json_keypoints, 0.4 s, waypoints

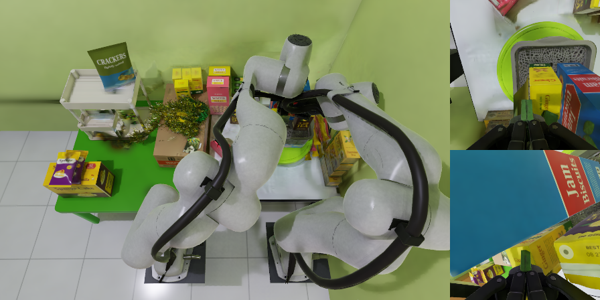R 466 -228 287, 35 62 -71, -34 -62 -71, 0. L 434 -193 307, -3 0 -100, 100 -2 -3, 2. Camera -176 17 1143, 47 1 -88, 0 -100 -1
{"right": {"points": [424.3, -302.5, 371.4, 469.4, -222.1, 293.8, 462.5, -234.4, 279.6]}, "left": {"points": [437.2, -192.0, 426.9, 445.1, -192.8, 306.7, 423.0, -192.3, 307.2]}}

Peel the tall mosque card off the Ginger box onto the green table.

{"right": {"points": [423.1, -301.7, 366.4, 467.9, -221.4, 288.7, 461.0, -233.8, 274.5]}, "left": {"points": [439.9, -193.7, 422.3, 450.0, -194.0, 302.3, 429.8, -193.3, 302.3]}}
